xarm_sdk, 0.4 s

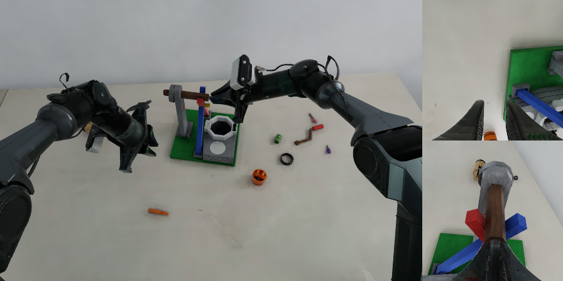R 493 -12 183, 24 85 -47, 97 -20 14, 10. L 374 154 139, 12 -33 -94, 96 -20 20, 21. Camera -2 27 714, 56 -3 -83, -5 -100 0
right.set_servo_cartesian([493.0, -12.1, 183.2, 163.4, -60.6, 93.0])
right.set_gripper_position(82)
left.set_servo_cartesian([373.9, 153.8, 139.4, 168.2, 17.1, 74.7])
left.set_gripper_position(179)

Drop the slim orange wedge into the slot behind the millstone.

right.set_servo_cartesian([492.9, -12.1, 183.2, 163.5, -60.6, 93.1])
right.set_gripper_position(0)
left.set_servo_cartesian([317.4, 170.0, 99.0, 174.4, 19.4, 77.1])
left.set_gripper_position(171)
